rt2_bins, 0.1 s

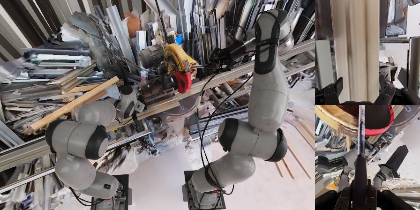R 459 -284 602, -14 77 -63, -54 -59 -60, 26. L 452 135 106, 0 0 -100, -95 -31 0, 73. Camera -102 -4 1266, 49 -3 -87, -6 -100 0

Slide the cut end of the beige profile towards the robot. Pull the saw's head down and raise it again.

0 128 128 128 128 128 128 254 120 125 128 128 128 127 159
